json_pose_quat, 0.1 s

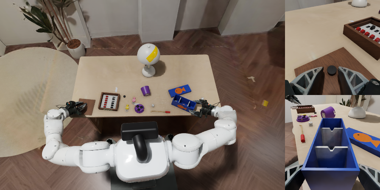R 390 -400 45, 46 78 -43, 86 -50 1, 77. L 466 429 33, 63 -54 -56, -65 -76 0, 25. Camera -133 0 1251, 47 -3 -88, -6 -100 0
{"right": {"position": [0.390, -0.400, 0.045], "rotation": [0.261, -0.732, -0.424, -0.465], "gripper": 0.077}, "left": {"position": [0.466, 0.429, 0.033], "rotation": [0.163, 0.829, -0.307, 0.438], "gripper": 0.025}}

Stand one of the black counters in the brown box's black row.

{"right": {"position": [0.389, -0.402, 0.044], "rotation": [0.261, -0.733, -0.423, -0.463], "gripper": 0.078}, "left": {"position": [0.466, 0.427, 0.032], "rotation": [0.164, 0.828, -0.309, 0.438], "gripper": 0.024}}
